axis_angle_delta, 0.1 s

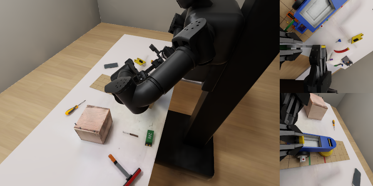R 267 -53 194, 65 40 -64, 2 -86 -52, 22. L 241 9 191, -23 -71 -66, -67 -38 64, 17. Camera 57 743 851, 21 -65 -73, -95 -31 0

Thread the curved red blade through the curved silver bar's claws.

right rotation: -0.41 0.85 -0.33 0.1; gripper: 0.0
left position: -0.1 0.0 0.0; rotation: 0.49 -0.79 0.36 0.3; gripper: 0.0
